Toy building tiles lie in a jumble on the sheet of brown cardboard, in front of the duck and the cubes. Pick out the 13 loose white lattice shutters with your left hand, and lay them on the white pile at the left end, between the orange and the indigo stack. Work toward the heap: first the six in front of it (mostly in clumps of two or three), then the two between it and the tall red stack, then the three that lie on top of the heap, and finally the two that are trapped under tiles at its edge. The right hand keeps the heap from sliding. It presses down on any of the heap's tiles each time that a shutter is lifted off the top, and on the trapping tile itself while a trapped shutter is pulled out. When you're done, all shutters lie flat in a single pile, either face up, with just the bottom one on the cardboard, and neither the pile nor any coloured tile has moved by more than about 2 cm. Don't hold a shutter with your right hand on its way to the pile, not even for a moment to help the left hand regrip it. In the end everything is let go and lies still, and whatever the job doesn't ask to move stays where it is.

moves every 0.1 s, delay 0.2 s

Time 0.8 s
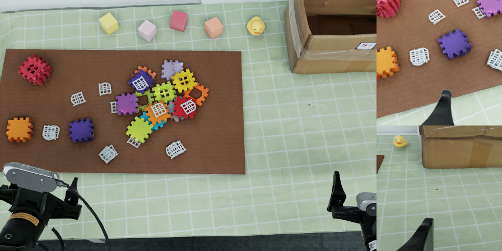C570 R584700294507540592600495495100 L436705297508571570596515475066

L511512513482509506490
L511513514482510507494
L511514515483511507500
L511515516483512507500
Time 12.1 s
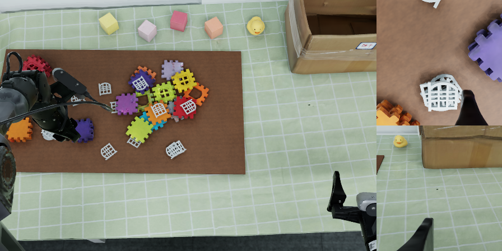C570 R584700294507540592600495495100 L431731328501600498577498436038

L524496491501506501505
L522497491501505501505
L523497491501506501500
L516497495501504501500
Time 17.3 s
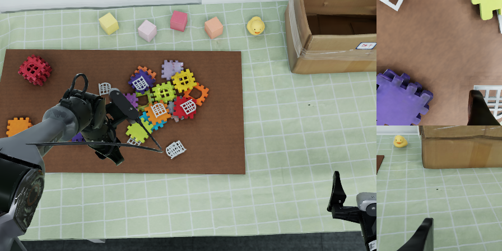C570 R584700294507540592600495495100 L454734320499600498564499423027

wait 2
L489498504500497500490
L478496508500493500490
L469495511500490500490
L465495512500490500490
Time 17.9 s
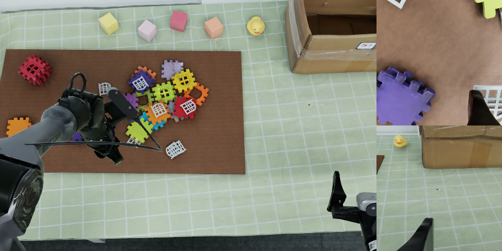C570 R584700294507540592600495495100 L452734320499600498565499424027

L464496512500490500490
L464497512500490500490
L464499512500489500490
L464502512500489500490
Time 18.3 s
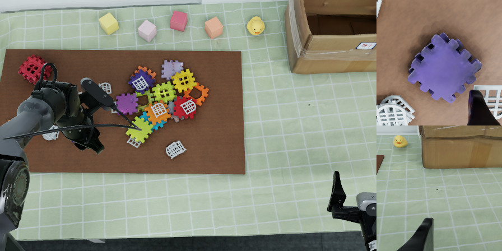C570 R584700294507540592600495495100 L439731325500600499575499434027

L464504511499489500490
L464505510498489500490
L466509510498489499490
L469513509498490499490
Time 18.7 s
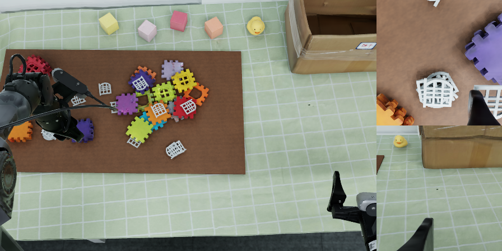C570 R584700294507540592600495495100 L427731330499600500583500444027

L479521505498492499490
L489526502499495499490
L496521501
L499514502
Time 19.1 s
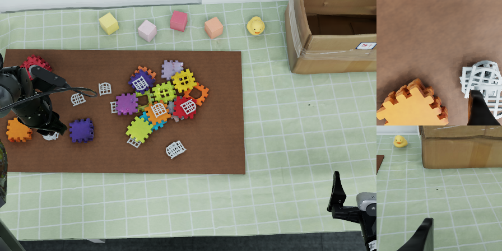C570 R584700294507540592600495495100 L419734331500600498587499451027

L500509500
L501508498
L501507498499499500514
L501507498499499500510
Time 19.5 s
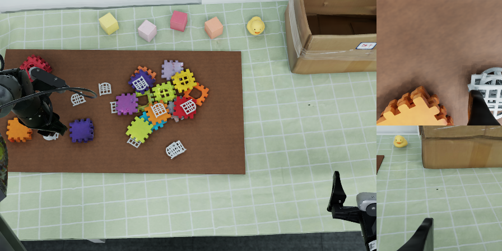C570 R584700294507540592600495495100 L419737332500600498588500452027

L502493498499498499509
L504479498500496500500
L516474497500492500506
L526474497500488500500
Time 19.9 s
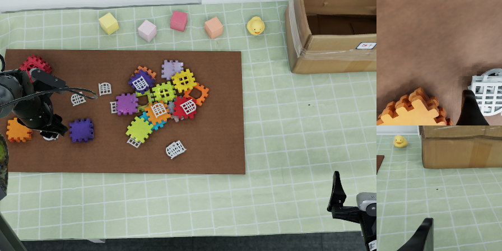C570 R584700294507540592600495495100 L419737332500600498588499453037

L536481496500485500506
L540487494500484500500
L541492493500484500506
L541495491499484501500
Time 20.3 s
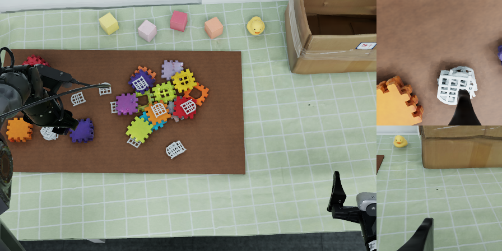C570 R584700294507540592600495495100 L427731332500600499594499465045

L540496491499484501506
L540495492499483501500
L539495492500484501506
L539495492500484501500
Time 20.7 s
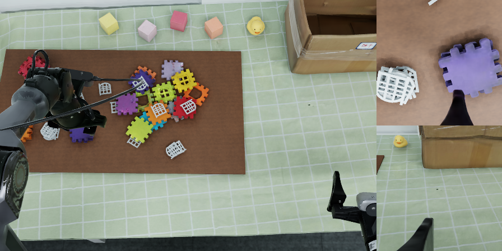C570 R584700294507540592600495495100 L441730330501600498598499483052

L540495493500484501506
L540495494500484501500
L540495495500484501506
L540496496500484502505
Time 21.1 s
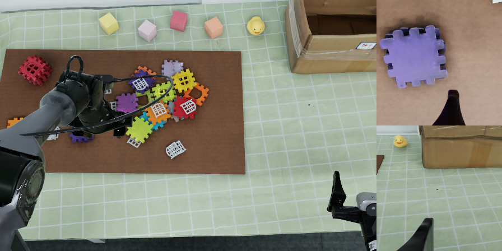C570 R584700294507540592600495495100 L455730327501600498600499501059

L540498495500484502500
L540498495500484502500
L539498495500483502500
L539498495500483501500
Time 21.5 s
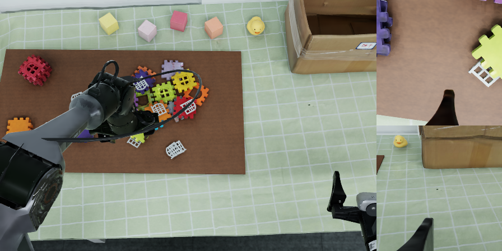C570 R584700294507540592600495495100 L469730325501600498598500519064

L526498497500489501500
L523498497500490502500
L522498497500491502500
L523499497500490502500
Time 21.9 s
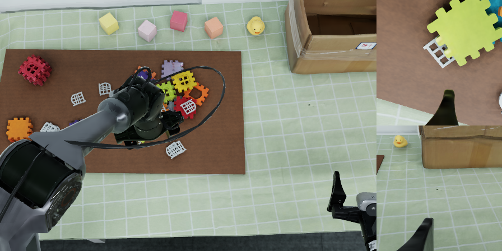C570 R584700294507540592600495495100 L481730323501600498594500535064

L516499498500494501500
L512500498500495502500
L511500499500495502500
L512500499500495502500
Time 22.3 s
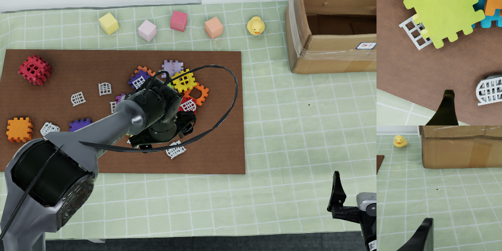C570 R584700294507540592600495495100 L487731322500600498590500543064

L510500499500496501500
L509500499500497501500
L508500499500497501500
L509499499500497501500
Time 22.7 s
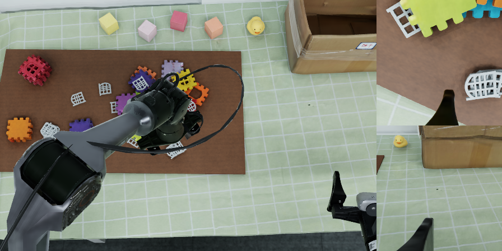C570 R584700294507540592600495495100 L491731322500600498588501548064

L508499499500497502500
L505498499
L503498500
L500498500
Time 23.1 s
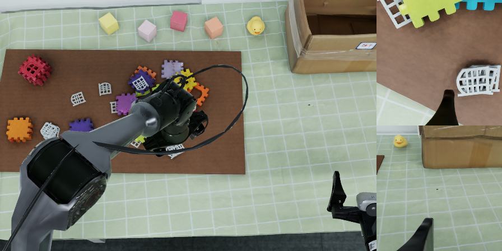C570 R584700294507540592600495495100 L494732321500600498586501551064

L500498501
L500498501
L500498500
L499498500
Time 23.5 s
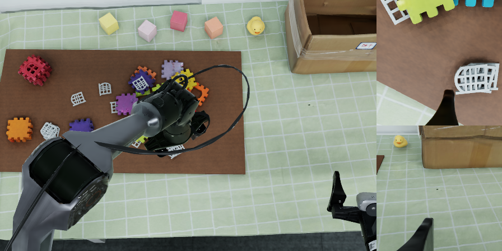C570 R584700294507540592600495495100 L494732321500600497586502551064

hold
hold
hold
hold
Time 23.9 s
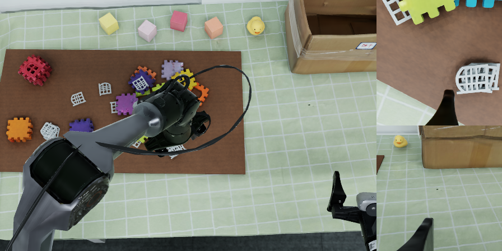C570 R584700294507540592600495495100 L494732321498600498586503551064

L501514499
L502526498500501499500
L502534498
L501531497
L501519498
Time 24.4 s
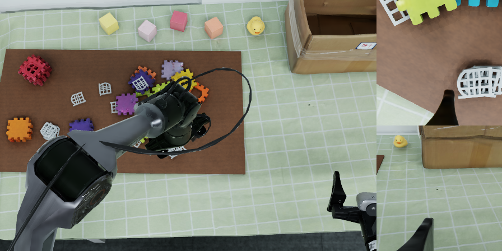C570 R584700294507540592600495495100 L494737321498600497586503551064

L501509498
L501504499
L501504499
L501504499501501499484
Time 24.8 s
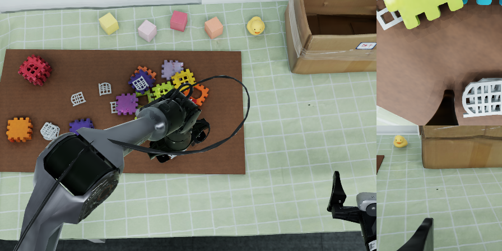C570 R584700294507540592600495495100 L494741320498600497586503551064

L501504499501501499484
L500504498500501500473
L498503497499500500480
L497503497499500501481
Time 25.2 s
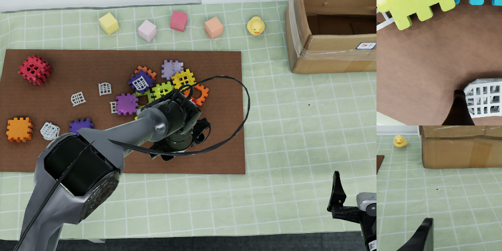C570 R584700294507540592600495495100 L495741321499600499586501550045

L498502498499500500489
L498502499499500500490
L498502498499500500490
L498502499
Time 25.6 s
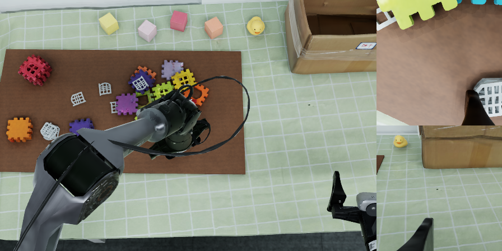C570 R584700294507540592600495495100 L495741321499600499587501550032

L499485499
L499468499
L500470500
L502475503
L505483505
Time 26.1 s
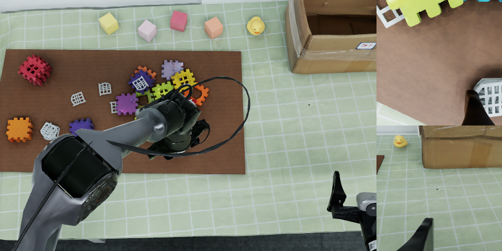C570 R584700294507540592600495495100 L493738319497600496587504549032

L505486506
L506486506502499498490
L506486506502499498490
L505488505
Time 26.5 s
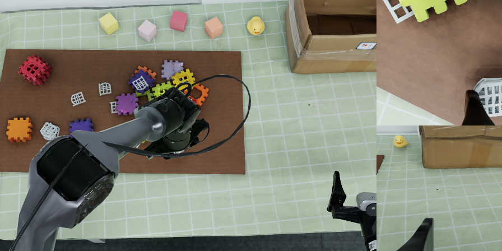C570 R584700294507540592600495495100 L493737319497600496587504549032

L503493503
L501497501
hold
hold
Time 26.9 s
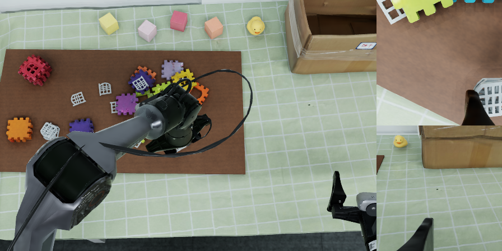C570 R584700294507540592600495495100 L495734320499600498587502549032

hold
L488498502500496500490
L476496504500492500490
L463496505500488500490
L458498505500486501490
L457500505500485500490
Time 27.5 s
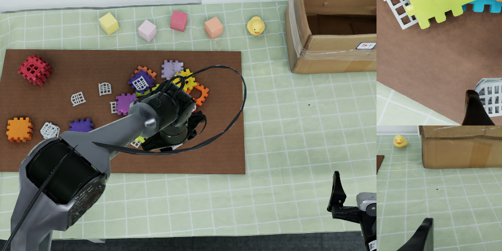C570 R584700294507540592600495495100 L491732321499600498585502553032

L458501506501485500490
L458502507501486500490
L459503507501486500490
L459503506501486500490
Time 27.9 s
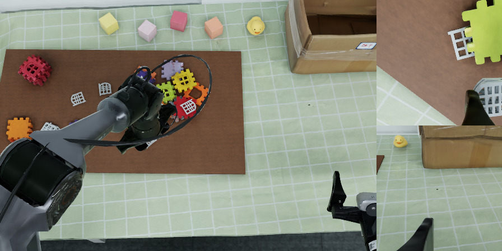C570 R584700294507540592600495495100 L476731323499600497574503567032

L458503506501486500490
L458503506501486500490
L458504506501486500490
L459504506501486499490
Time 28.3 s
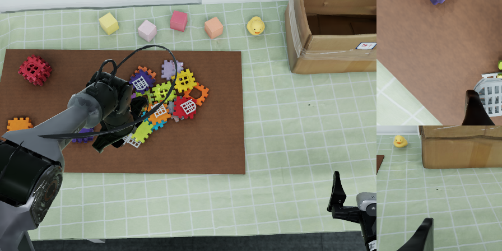C570 R584700294507540592600495495100 L463731325499600497563503578032

L459503505500486499490
L459503505500486500490
L459503505500487500490
L458504505500487500490
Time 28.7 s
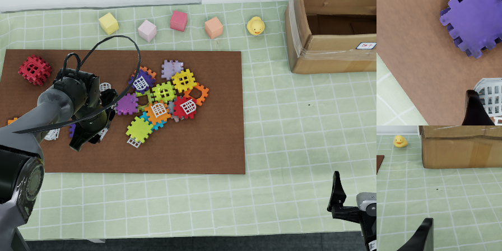C570 R584700294507540592600495495100 L447731328500600497546503589032

L458504504500487500490
L458504504500487500490
L458504505500487500490
L460508506500488500490
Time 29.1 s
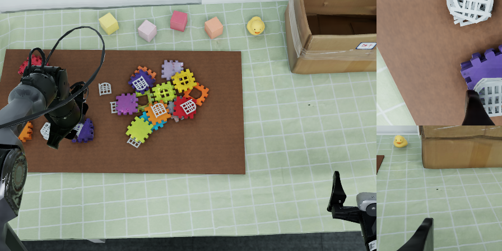C570 R584700294507540592600495495100 L435730330500600497533502594031

L462512507500488500490
L474521504500491500490
L484528503500494500490
L493523502
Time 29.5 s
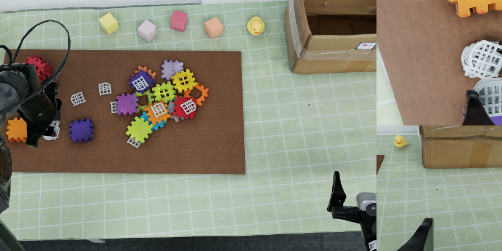C570 R584700294507540592600495495100 L422732331501600498518502598031

L498516500
L499510498
L499508497
L499508497499499500514
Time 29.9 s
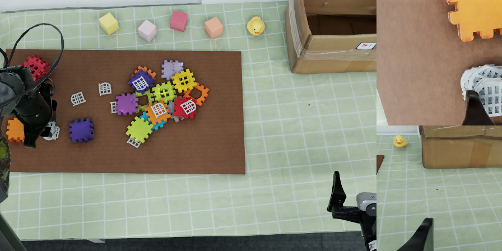C570 R584700294507540592600495495100 L420736332500600499515501599031

L499508497499499500508
L501495499499497500500
L502480501499496500500
L508477511500490500500
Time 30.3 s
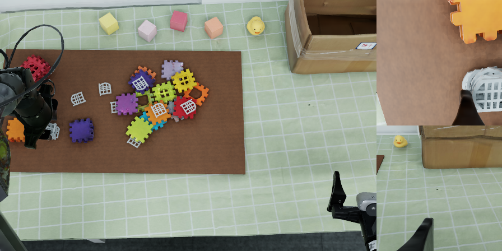C570 R584700294507540592600495495100 L420737332501600498514502599040

L514478521500485500500
L519486528501480500500
L523493530500479500500
L522498527499479500500
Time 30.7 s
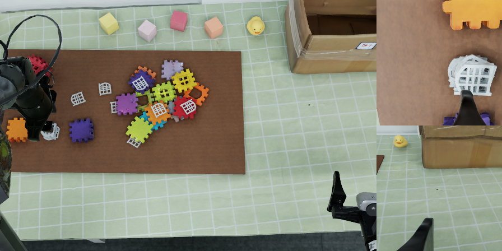C570 R584700294507540592600495495100 L422732336501600499502501600039

L520499523498482500500
L516499519498485500500
L511498511498491500500
L509498509499493500500
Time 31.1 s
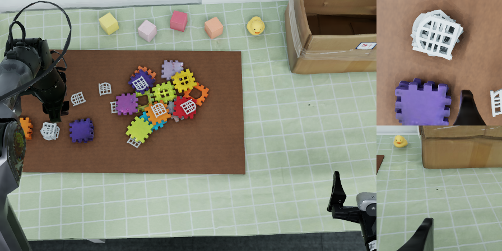C570 R584700294507540592600495495100 L428732346500600499479501598039

L509498508499494500500
L509498509499494500500
L509498508499494500500
L508498507499495500500
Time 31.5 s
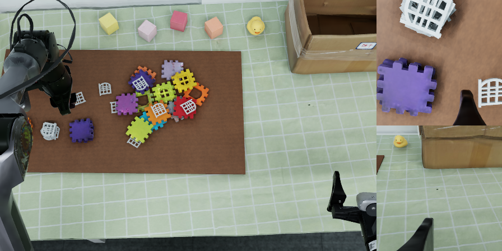C570 R584700294507540592600495495100 L430732349500600499470501595039

L508498506499495500500
L508498506499495500500
L507497505499496500500
L505497503
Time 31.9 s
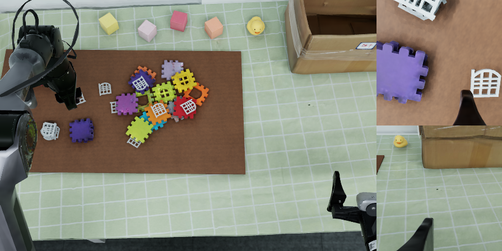C570 R584700294507540592600495495100 L432732352500600499464501593039

L504497501
L503498500
L503498499
L503498499
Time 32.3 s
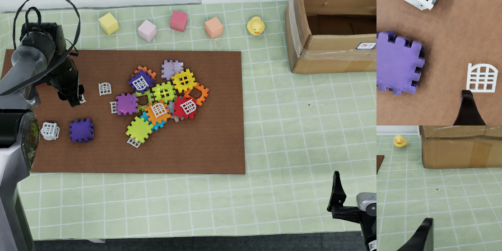C570 R584700294507540592600495495100 L433732353500600499461501592039

L502498499
L501498500
hold
hold
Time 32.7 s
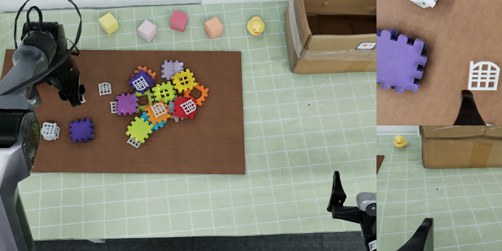C570 R584700294507540592600495495100 L434732353500600498461502592039

hold
hold
L501515499
L502527499
L502534499
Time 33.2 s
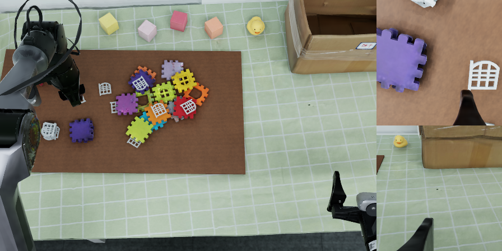C570 R584700294507540592600495495100 L434732353500600498461502592039

L501531499
L500519499
L500509500
L500504500
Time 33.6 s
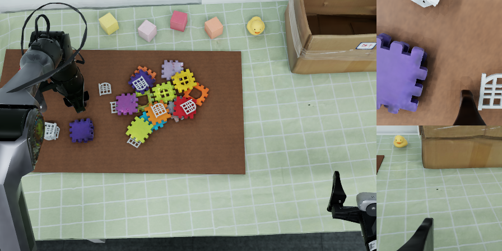C570 R584700294507540592600495495100 L434740352500600497461503592039

L500503500
L500503500500500500494
L500503499500500500494
L500503499500500500491
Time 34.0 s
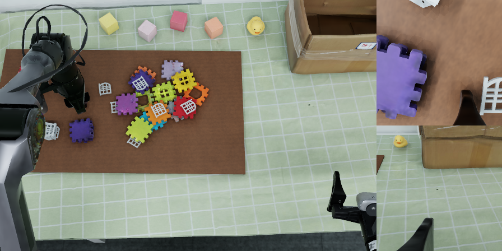C570 R584700294507540592600495495100 L434741352500600497461502592037

L500502500500500500493
L500502498500500500487
L500502498500500500490
L500501498499500500492
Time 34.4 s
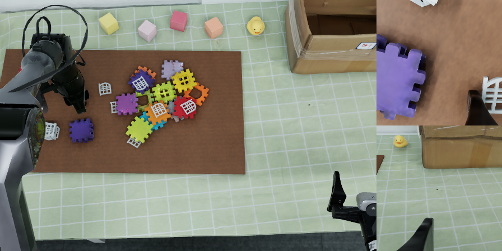C570 R584700294507540592600495495100 L434742353500600498461502592027

L500501498499500500492
L500501499499500500492
L500485500
L500468501
L500470501
L500474504
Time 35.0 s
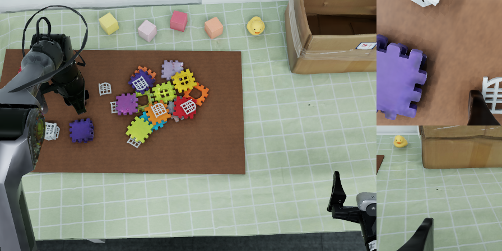C570 R584700294507540592600495495100 L434741352500600497461503592026

L500483505
L500487505
L500488505
L500488505
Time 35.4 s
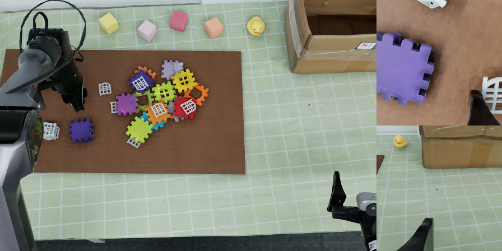C570 R584700294507540592600495495100 L434737351500600496461504592026

L500489504
L500493503
L500497502
hold
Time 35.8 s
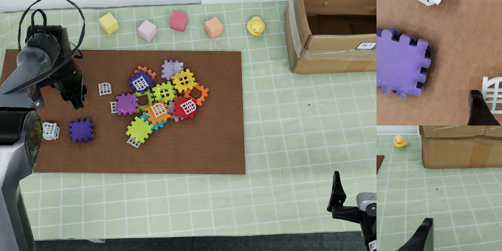C570 R584700294507540592600495495100 L434735352500600497461503592026

hold
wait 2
L494494491500507500490
L487489482500513500490
L481490473500520500490
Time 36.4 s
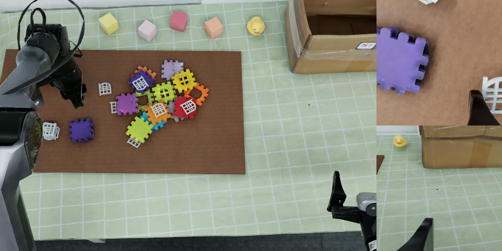C570 R584700294507540592600495495100 L435734353500600497462503592027

L476495469500522500490
L475500468501524500490
L475502469502524500490
L475506471502524500490
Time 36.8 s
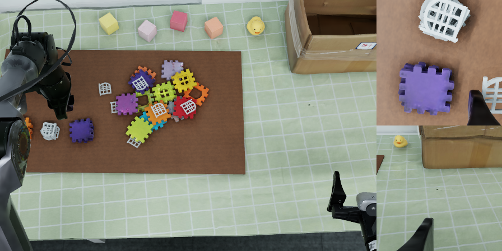C570 R584700294507540592600495495100 L429730344501600496480504598027

L476509472502524500490
L483518480501519500490
L489525489502514500490
L495520496502508501490
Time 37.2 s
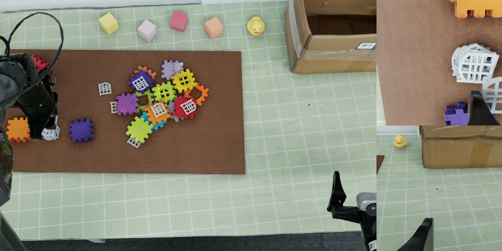C570 R584700294507540592600495495100 L422731333501600496505504600027

L497514498501504500490
L498509498
L498507498
L498507498499501500514
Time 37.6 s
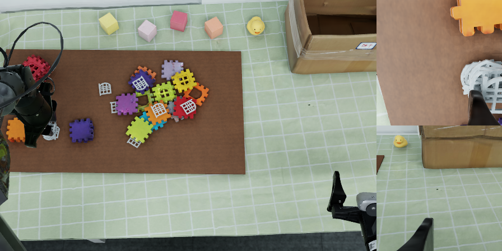C570 R584700294507540592600495495100 L420735332501600498513502599027

L499507498499501500510
L500495499499503500506
L501481500500505500500
L506478506500512500500
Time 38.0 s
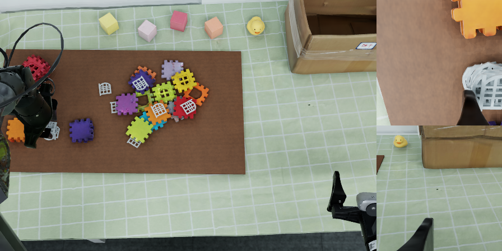C570 R584700294507540592600495495100 L420736332501600498514502599036

L511477512501518500500
L515483517501522500500
L519488519501525500500
L521493520500525501500
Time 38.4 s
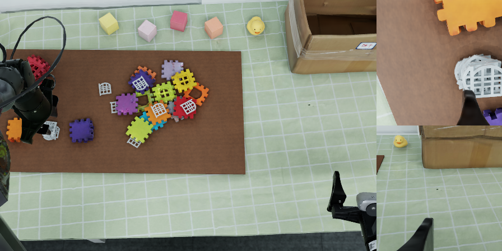C570 R584700294507540592600495495100 L422731335501600498530502596036

L521497518499525501500
L521498517499525501500
L520498518499525500500
L519498518499525501500
